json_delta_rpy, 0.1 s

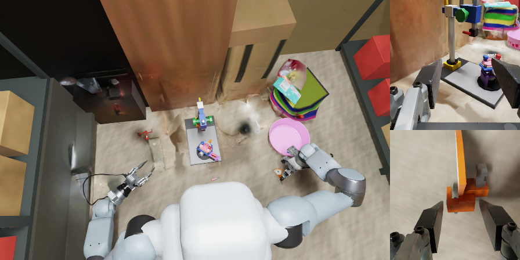R 204 -498 33, -29 21 -93, 40 -86 -32, 40. L 315 263 285, 66 -74 -11, -74 -67 0, 53. Camera 51 38 1493, 34 -2 -94, -11 -99 -1

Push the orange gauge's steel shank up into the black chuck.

{"right": {"grip": 0.14}, "left": {"grip": 0.54}}
